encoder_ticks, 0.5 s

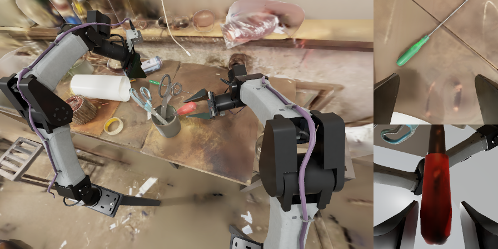R joints 20 129 103 -51 -75 76, 358 3 180, -27 93 -26, -82 -36 -43, 46. L joints 5 129 128 -57 35 48, 535 277 169, 47 -53 -70, -79 -61 -7, 84. Camera 89 -127 590, 44 25 -86, 28 -95 -14
2271,3518,3217,1463,1200,2913,46,2100,3512,3499,1396,2445,2596,84

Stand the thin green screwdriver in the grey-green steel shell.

2182,3502,3182,1341,1285,2733,47,2116,3655,3588,1451,2468,2559,84
